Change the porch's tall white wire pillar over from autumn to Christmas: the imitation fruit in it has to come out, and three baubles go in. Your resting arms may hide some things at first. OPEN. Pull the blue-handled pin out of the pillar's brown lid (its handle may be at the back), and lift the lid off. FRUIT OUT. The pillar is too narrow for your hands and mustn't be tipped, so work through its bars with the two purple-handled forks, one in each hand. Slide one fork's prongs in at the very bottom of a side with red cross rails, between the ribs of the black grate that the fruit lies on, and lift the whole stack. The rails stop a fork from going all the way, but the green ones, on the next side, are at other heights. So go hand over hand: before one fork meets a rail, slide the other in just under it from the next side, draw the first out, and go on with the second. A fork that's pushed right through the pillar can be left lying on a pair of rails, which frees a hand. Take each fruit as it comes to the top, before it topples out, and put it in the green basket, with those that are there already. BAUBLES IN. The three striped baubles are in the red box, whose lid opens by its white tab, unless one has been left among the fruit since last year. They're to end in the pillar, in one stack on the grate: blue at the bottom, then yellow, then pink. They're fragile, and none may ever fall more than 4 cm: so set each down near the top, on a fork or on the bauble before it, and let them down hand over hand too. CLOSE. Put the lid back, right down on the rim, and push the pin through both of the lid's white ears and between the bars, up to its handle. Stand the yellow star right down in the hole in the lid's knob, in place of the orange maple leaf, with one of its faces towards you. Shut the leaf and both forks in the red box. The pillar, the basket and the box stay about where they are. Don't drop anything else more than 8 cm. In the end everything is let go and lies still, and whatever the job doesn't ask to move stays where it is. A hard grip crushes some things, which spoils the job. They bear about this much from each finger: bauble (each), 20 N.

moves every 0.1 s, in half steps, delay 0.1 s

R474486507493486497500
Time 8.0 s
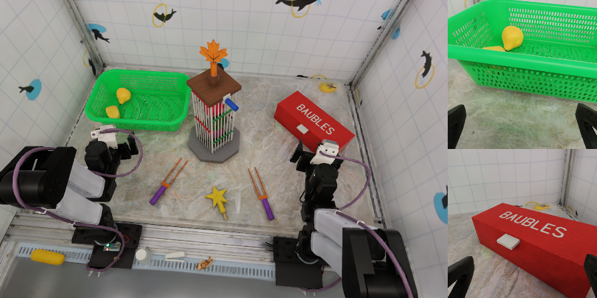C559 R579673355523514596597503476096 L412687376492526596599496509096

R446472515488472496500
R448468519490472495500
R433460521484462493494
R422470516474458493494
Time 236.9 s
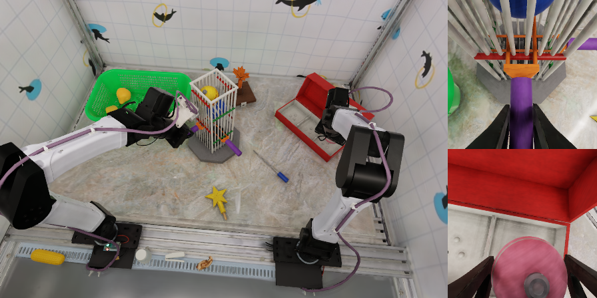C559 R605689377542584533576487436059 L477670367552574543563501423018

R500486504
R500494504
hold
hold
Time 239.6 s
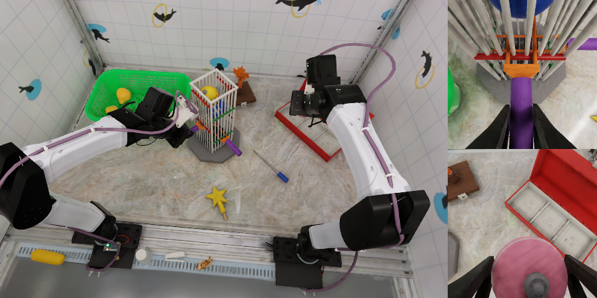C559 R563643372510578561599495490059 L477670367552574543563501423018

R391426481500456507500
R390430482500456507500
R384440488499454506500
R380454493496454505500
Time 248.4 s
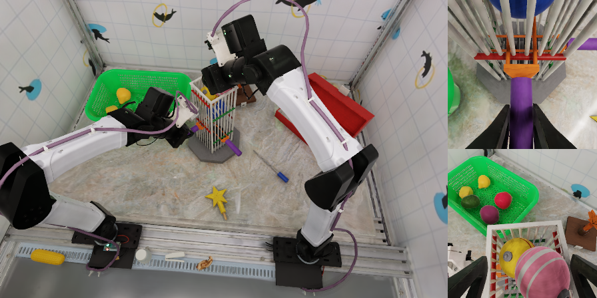C559 R498622379456567560581500559071 L477670367552574543563500423018

R525474461500498500500
R529480456
R535474450
R539476442505498504500
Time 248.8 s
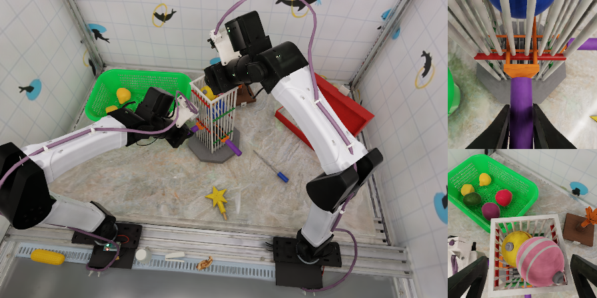C559 R501620375457568559581500559071 L477670367552574543563500423018

R540482440505498504500
R543498433507496503495
R543506433509494504495
R541526441509492504495
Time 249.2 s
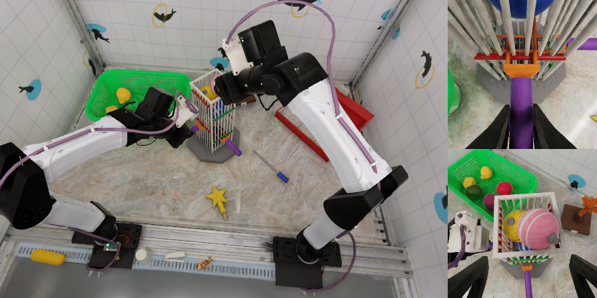C559 R507620365457569558581500559069 L477670367552574543563500423018

R532534454513492506495
R521532470513492506495
R512542485511492507495
R506546494513490509495
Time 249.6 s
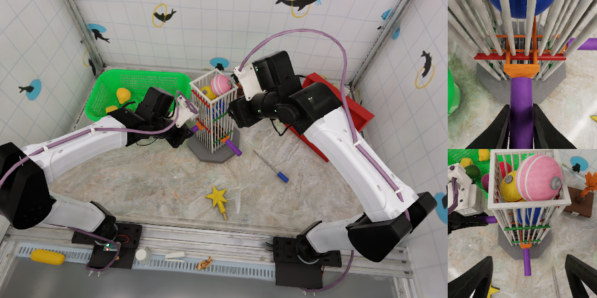C559 R514629356458571557580499560061 L477670367552574543563500423018

R505552497513490509495
R502554499513490506495
R496550505514490508495
R493550507515492509495
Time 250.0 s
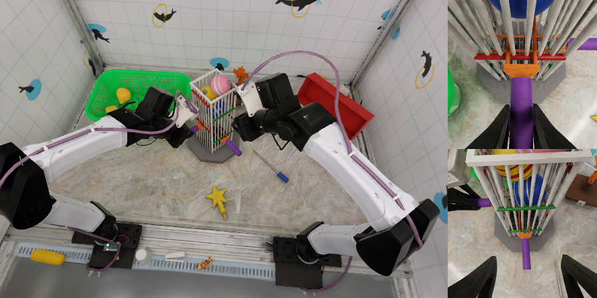C559 R517641355458572555579499561055 L477670367552574543563500423018

R493554511515492509495
R490556514515492509495
R489552516515492509495
R487552520514492510500
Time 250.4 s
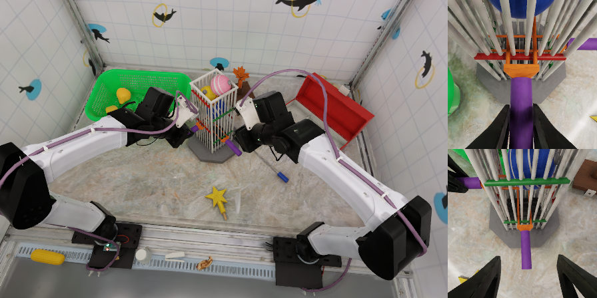C559 R517657355458574553578499562047 L477670367552574543563500423018

R485556521513494509500
R485562521510494508500
R483570522506494506500
R483564522505494504500
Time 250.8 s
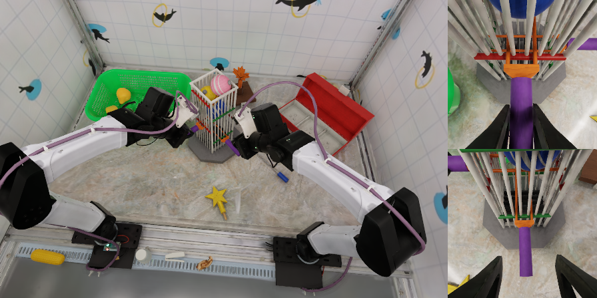C559 R517668356458573553578499563045 L477670367552574543563500423018

R485546521508496505500
R482534521508496505500
R483528518508496505500
R483526518506496506500
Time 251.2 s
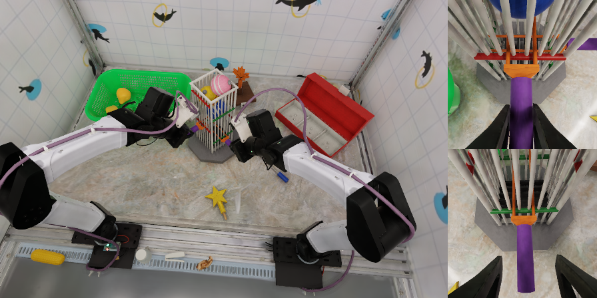C559 R515676358458574552578500563045 L477670367552574543563500423018

R488528510504496502500
R490524504
R491524501501496502500
R494524499
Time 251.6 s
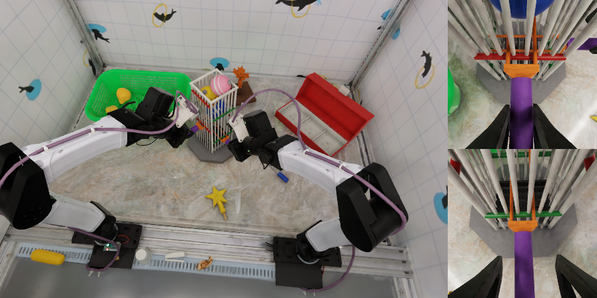C559 R514680361458574552578500563045 L477670367552574543563500423018

R494526499
R494524499501496502500
R496522498
R496516498
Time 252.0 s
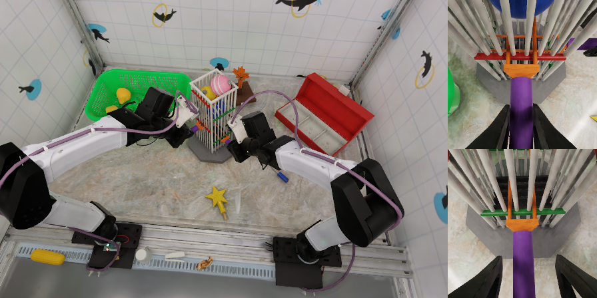C559 R514683362459575551578500563045 L477670367552574543563500423018

R495510496
R497508495
R497508495
R499510494
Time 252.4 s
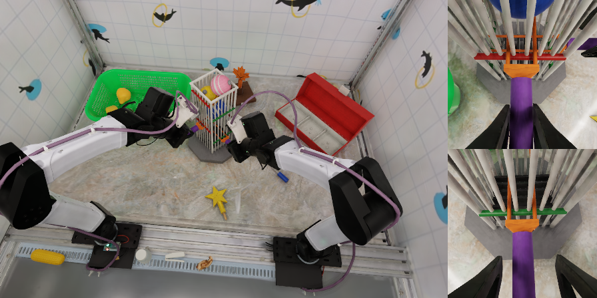C559 R513684362459575551578500563045 L477670367552574543563500423018

R497506495
R496502498
R496496500
R497496499
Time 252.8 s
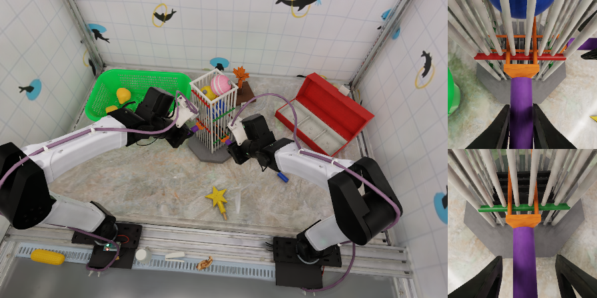C559 R513685361458575551577500563045 L477670367552574543563500423018

hold
hold
hold
hold
R502500499499500498460 L499498498
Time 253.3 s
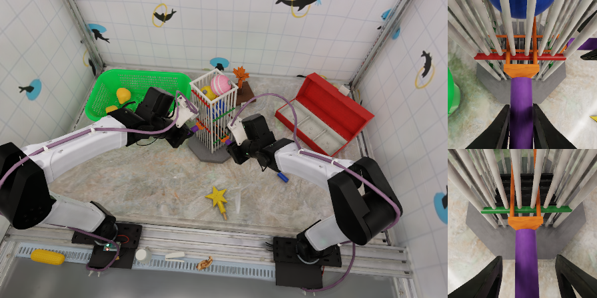C559 R513685361457574551577500564045 L477670367552574543563500423018

R502500499499500498460 L499496498
R502500499499500498477 L499496498
R502500499499500498484 L500496500
R502500499499500498484 L500496500
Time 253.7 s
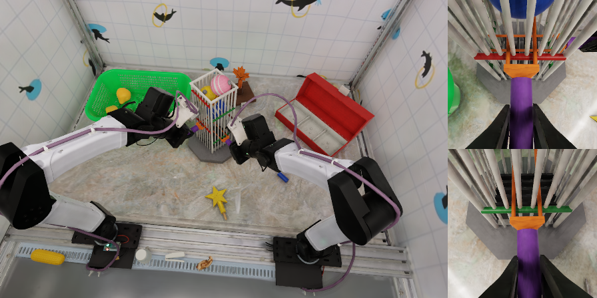C559 R513685361457574551577500564017 L477670367552574543563500423018

R502500499499500498484 L500496500
L500496500
L500496500
R507482489492500495490 L500496500
R512466478486500492490 L500496500
R511438484490500495490
R505416492498500501490
R498424501
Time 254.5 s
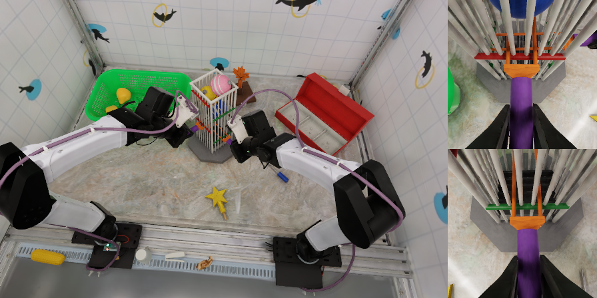C559 R514682360459578548577501564017 L477669367552574543563500423018

R493444504508500505490 L489500490500502500490
R491464508508500505490 L477502479498502501490
R493474507505500504490 L469502470
R496474509508502505490 L462504462
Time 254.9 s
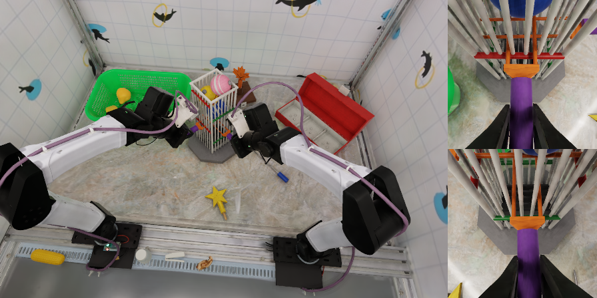C559 R514675360458576549577501564017 L477669366552574542563500423018

R496474509508500505490 L457510458497504502490
R495474510508500505490 L456518457495504503490
R495474510508500505490 L451526453492506505490
R494474509508500505490 L449532449493506507490
